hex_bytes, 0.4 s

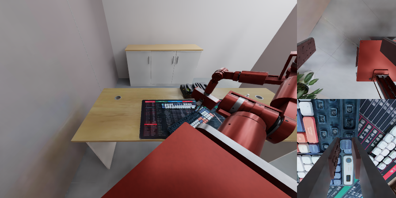R 369 570 541, -6 99 8, -58 -10 81, 16. L -570 554 -20, 1 100 -1, 76 0 65, 94. Base. Head -40 40. Camera 631, 0 64 77, 100 0 0

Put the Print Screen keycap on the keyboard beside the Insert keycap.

80782781A7E48017F9FFF800800800800800800000800800800800800
